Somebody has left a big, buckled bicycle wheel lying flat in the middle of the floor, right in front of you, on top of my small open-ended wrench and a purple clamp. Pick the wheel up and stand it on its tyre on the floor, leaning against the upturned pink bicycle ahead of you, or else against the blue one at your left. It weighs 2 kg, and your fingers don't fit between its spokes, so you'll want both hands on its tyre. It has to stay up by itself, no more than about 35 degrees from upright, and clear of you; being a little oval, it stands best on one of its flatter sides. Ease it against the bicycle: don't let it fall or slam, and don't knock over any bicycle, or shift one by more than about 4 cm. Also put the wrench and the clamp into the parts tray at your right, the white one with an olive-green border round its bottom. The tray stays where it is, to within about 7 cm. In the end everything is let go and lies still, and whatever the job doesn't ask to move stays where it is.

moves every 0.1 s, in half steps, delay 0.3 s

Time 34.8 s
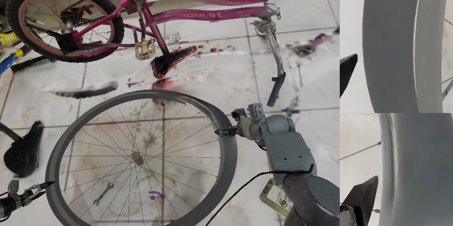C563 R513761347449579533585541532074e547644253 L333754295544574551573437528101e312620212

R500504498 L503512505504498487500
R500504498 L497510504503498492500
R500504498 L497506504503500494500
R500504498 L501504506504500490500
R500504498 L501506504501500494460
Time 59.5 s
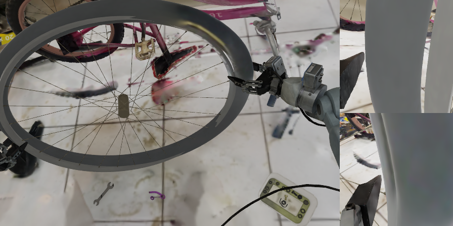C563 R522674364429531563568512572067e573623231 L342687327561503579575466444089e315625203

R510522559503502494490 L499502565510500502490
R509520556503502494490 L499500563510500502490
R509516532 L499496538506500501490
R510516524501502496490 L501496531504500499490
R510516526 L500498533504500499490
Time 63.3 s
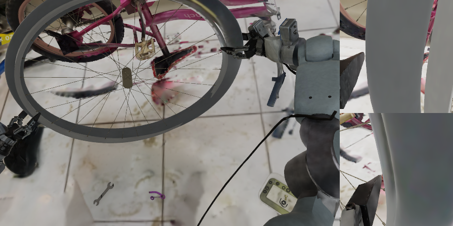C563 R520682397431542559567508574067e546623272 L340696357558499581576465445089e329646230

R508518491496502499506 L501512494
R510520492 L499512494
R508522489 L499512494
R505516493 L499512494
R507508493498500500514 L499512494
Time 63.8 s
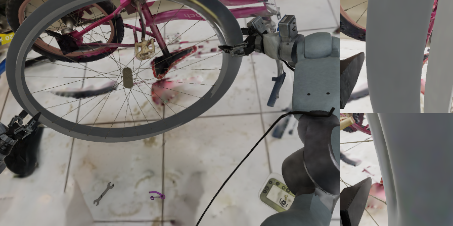C563 R519679398431541559567508574087e546622273 L341696358559498581576466445089e330646231

R510502490498500500514 L501510494
R528492478498500500510 L501508494
R540486468 L501508494
R538484470 L501506494
R527486474 L503504492498498500490
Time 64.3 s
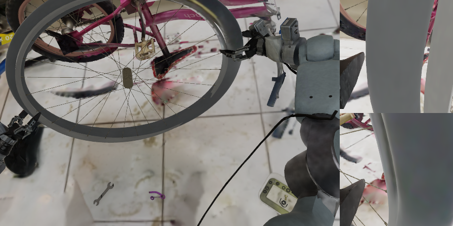C563 R521681396431542558567509573099e547623271 L340696358559499581576465445089e330646231

R515490458501496496500 L506502491
R516494440499492492500 L506502491498496500490
R498504431498488489500 L506500491
R473510430496486487500 L508500491498498502490
R470512450498488489500 L505500495
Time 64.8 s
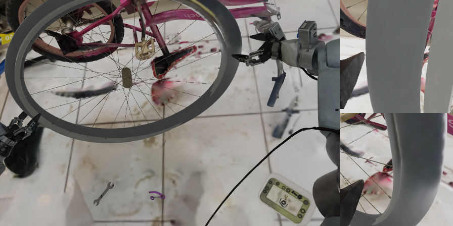C563 R530678387431544557567508574101e557622261 L340696356557500582577465446089e328646228

R474510453498488489500 L507500495
R476512449498488489500 L505500495498498500490
R480514450498490489500 L505500495
R485510471499494494500 L505500497
R486506475499494496500e505506485 L504502499
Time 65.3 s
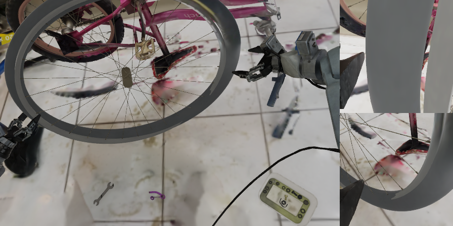C563 R527680373430552550560503580101e567621250 L340696355556501583578465448089e327644225

R490508474499494494500e505506485 L504502499
R490504476499496496500 L504502499
R491502480499496496500 L504502499
R493504485 L504502499
R494506485499496496500 L504502499
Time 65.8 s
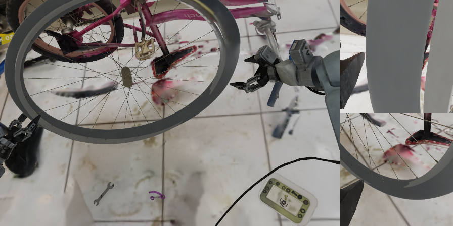C563 R524682365431557545555501584101e570621244 L341696355555502583578465449089e326644223

R495508483 L504502499
R494504485499498496500 L504500499
R496504487 L504500499
R497502491
R499504494
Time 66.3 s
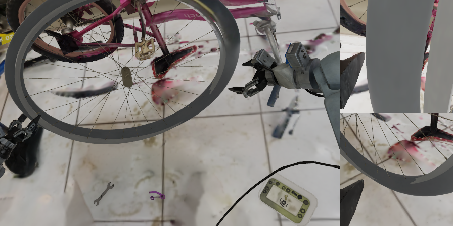C563 R522683361431559542552500585101e571620242 L341696355555502583578464449089e326644223

R500504498
hold
hold
hold
hold
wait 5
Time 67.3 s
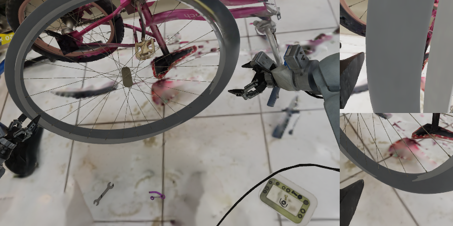C563 R522683360432560542552500585101e572619241 L341696354555501584578464449089e326644223

hold
R488508488500496498500 L504502501500500500514
R478518476499494494500
R464528463497490491500 L502500500500500500506
R453532455498488489500 L487494502
R465524468499492494500 L487494502
R463522465499492494493 L490496500502498502504
R462530461498490489493 L488496498502498502505
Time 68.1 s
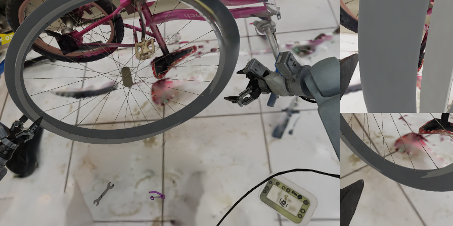C563 R517687355433564538548498588101e572619239 L342697354556502583578463449099e326644223

R463524467497490493495 L488494500
R463522467499492494495 L485492493
R460528463500492490500 L480492484
R463524465497492493500 L480494486
R463522465497490493500 L478492484
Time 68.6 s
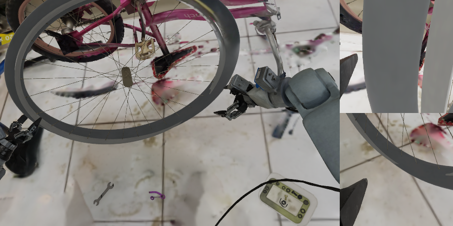C563 R508694346435569533542496591094e573620237 L341697353556502583578464449101e326643222

R460530463498490489500 L475490478
R461524467499492494500 L477492482
R459522467499490494494 L489504468495500507500
R458530460498490489494 L499510449489504514500
R461522467499492494500e492516499 L501508458492504511500
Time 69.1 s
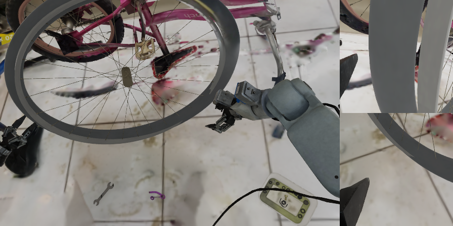C563 R500701337439575527535495594091e573620236 L337696348555502583578464449101e323641218

R459522467499490494500e492518499 L520514465489504514492
R457526464497490491500 L533528463482506521492
R461518469499492496500 L532516469487506516494
R463522465499492494494 L536518468487506514493
R462530463498490489494 L537530460482506519494
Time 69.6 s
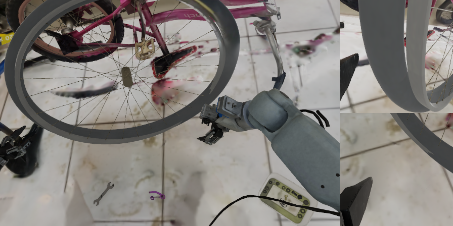C563 R492708329444580521528494596085e572623235 L338701338556517581581468451097e317631211

R459522467497492493495 L529518471487506516500
R461522467499492494495 L536520468485508516494
R460530463499490492500 L537532460480508521495e484450499
R459524465497490495500 L534518469487506514500e490466498
R463522467497492493500 L533516471489504514493
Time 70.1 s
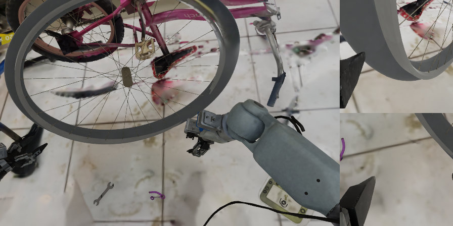C563 R483715320448584516521494598079e570626237 L346707329556537574583474450087e311617208

R461528465498492489500 L532526465484506522494
R461520469499492494500 L533516471487506514500
R463520469499490494494 L536518468485506514494
R461528465499490492494 L535530459482508521494
R459520469499492496500 L533516471487506514500
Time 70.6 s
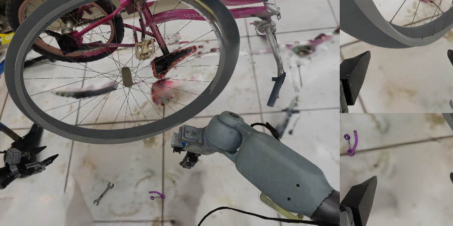C563 R474722311453588511513495599076e567629240 L354714320551556565584481450078e307606210

R463522467499492494500 L536518470487506514494
R462530463498490489500 L535530463482506521495
R461522465497492493500 L535516476488506512500
R465520470499492494494 L536512480490506512493
R461528467500490490494 L532526467484506522494
